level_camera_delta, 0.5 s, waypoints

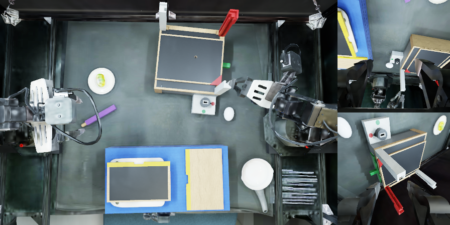R 218 626 127, -42 78 46, -84 -53 13, 51. L -209 556 34, 49 87 6, -12 1 99, 64. Camera 848, 2 100 8, 100 -2 0

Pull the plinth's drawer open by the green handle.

R508527544458556511499 L500500500500500500500
